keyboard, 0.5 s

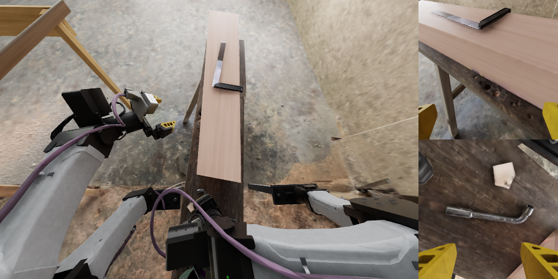R 7 462 -109, -12 99 1, -50 -7 86, 57. L -145 362 221, 73 38 56, 57 11 -81, 94. Camera 565, 2 95 32, 100 -3 0

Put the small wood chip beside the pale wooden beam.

R> a23 f9 s1 i1 q6 x1 L> x1
